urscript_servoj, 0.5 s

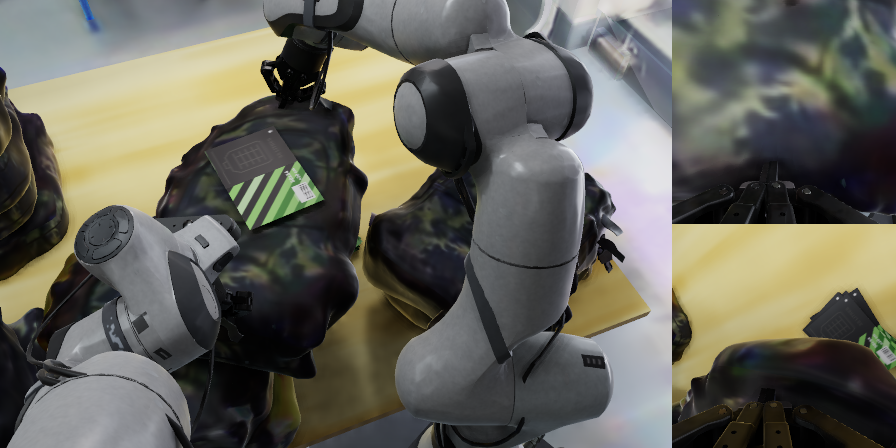R joints -46 24 22 -100 17 126 13, 638 -477 365, 23 31 -92, -71 -59 -37, 0. L joints -30 -8 -11 -141 -26 143 28, 366 -113 372, 1 -33 -94, -77 -61 21, 0. Camera -77 119 1252, 41 -43 -81, -72 -69 0
servoj([-0.8046, 0.4236, 0.3926, -1.7489, 0.2888, 2.1973, 0.2327]) # right
rq_move(255) # right
servoj([-0.5254, -0.1458, -0.1842, -2.4669, -0.4606, 2.4972, 0.4948]) # left
rq_move(255) # left

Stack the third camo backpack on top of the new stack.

servoj([-0.9149, 0.3113, 0.3709, -1.8720, 0.3831, 2.1302, 0.1603]) # right
rq_move(254) # right
servoj([-0.5529, 0.0270, -0.2121, -2.2298, -0.4252, 2.4573, 0.5232]) # left
